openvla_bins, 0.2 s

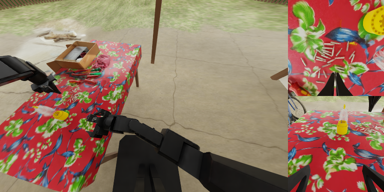R -266 138 417, -96 4 29, 11 -86 50, 82. L -528 -24 500, 9 58 81, -63 66 -40, 3. Base. Camera 521, 0 -51 -86

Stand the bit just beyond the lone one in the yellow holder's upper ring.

128 128 128 128 128 128 209 128 128 116 127 106 84 0 128 128 128
